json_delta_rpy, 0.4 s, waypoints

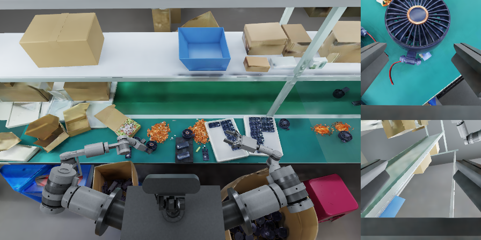R 470 -317 269, 36 93 8, -90 32 30, 73. L 474 229 67, 24 -27 -93, -62 -78 7, 74. Camera -162 -30 1439, 54 1 -84, 0 -100 -1

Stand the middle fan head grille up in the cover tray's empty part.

{"right": {"position": {"x": 0.1, "y": -0.2, "z": 0.2}}, "left": {"position": {"x": 4.6, "y": 0.8, "z": -8.4}, "rotation": {"roll": 0.6, "pitch": 0.8, "yaw": 0.5}, "grip": 1.00}}
